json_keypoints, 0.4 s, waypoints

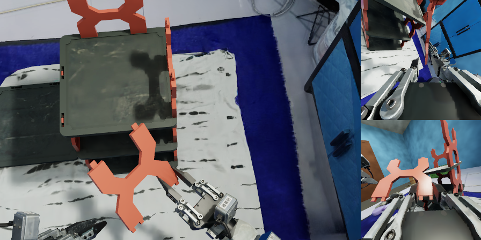R 338 76 310, 74 66 15, 68 -70 -23, 35. L 251 216 363, 44 -75 -48, -33 -64 69, 31. Camera 109 79 1188, 37 -4 -93, -12 -99 0
{"right": {"points": [250.2, -2.9, 291.6, 319.8, 95.7, 316.1, 357.2, 56.9, 303.1]}, "left": {"points": [198.3, 306.4, 421.6, 242.8, 199.4, 381.3, 259.8, 232.3, 345.6]}}

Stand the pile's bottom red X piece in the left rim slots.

{"right": {"points": [253.6, 13.7, 288.9, 333.7, 101.0, 310.4, 347.4, 87.5, 304.9]}, "left": {"points": [198.4, 307.0, 421.1, 242.8, 199.7, 381.2, 260.1, 233.2, 344.7]}}
